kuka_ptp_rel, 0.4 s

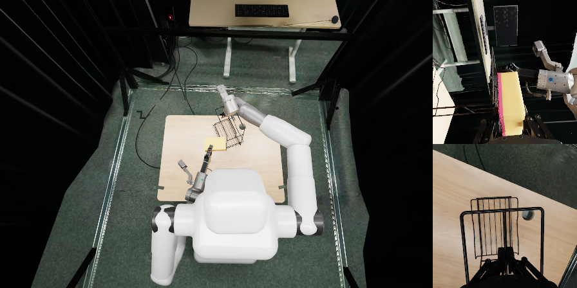R joints 82 6 -93 -57 135 54 -57, 562 7 281, 31 2 -95, 39 -92 10, 4. L joints 44 9 15 -123 -87 -2 -12, 350 95 316, 96 -27 0, 0 0 100, 29. Camera 1 48 1345, 34 2 -94, 1 -100 -1

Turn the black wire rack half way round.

R: PTP_REL {A1 -1.16, A2 -5.08, A3 0.99, A4 5.79, A5 6.02, A6 -6.58, A7 -7.77}
R: GRIP(0.0)
L: GRIP(18.0)
